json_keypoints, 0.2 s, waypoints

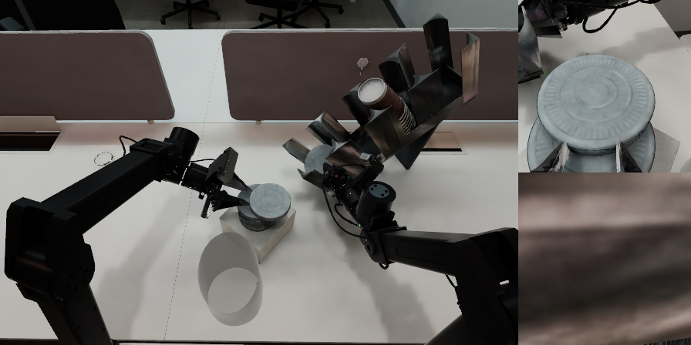R 446 -171 144, 92 35 -16, 11 -63 -77, 24. L 344 40 171, -13 -90 -41, -99 14 1, 35. Camera -16 -3 733, 61 2 -80, 1 -100 -1
{"right": {"points": [335.2, -212.6, 163.2, 443.7, -156.9, 161.1, 448.4, -184.5, 127.6]}, "left": {"points": [359.6, 148.3, 220.3, 316.8, 43.9, 171.2, 370.8, 36.2, 170.7]}}

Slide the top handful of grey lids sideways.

{"right": {"points": [333.7, -212.6, 161.4, 441.8, -156.1, 158.4, 446.4, -183.8, 124.6]}, "left": {"points": [359.4, 150.5, 221.2, 318.1, 45.8, 171.6, 371.3, 38.7, 171.4]}}
